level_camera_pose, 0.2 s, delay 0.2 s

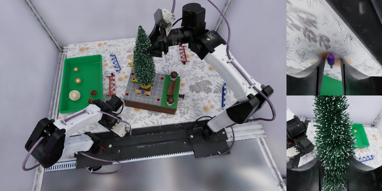R -8 462 441, -99 12 -9, -11 -14 98, 33. L -222 868 285, -2 100 2, -57 0 -82, 30. Camera 881, -2 89 46, 100 2 0
R498616360401512491489486598033 L444717321498600502443500418030

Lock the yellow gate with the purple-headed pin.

R498616360401512491489486598000 L444717321497600501443499418000
